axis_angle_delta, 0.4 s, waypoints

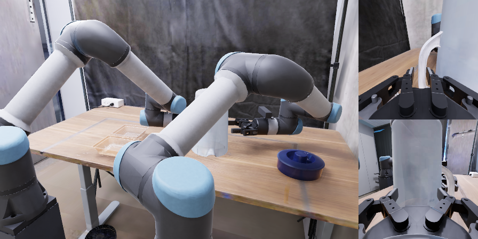R 614 -248 105, -37 93 1, 93 37 0, 85. L 682 -114 80, 39 -91 -10, -92 -39 -7, 28. Camera -367 -376 486, 88 33 -34, 35 -94 0

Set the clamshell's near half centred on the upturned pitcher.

right position: 0.0 -1.9 2.3; rotation: -0.11 0.02 -0.99 4.0; gripper: 8.5
left position: -0.4 1.0 0.3
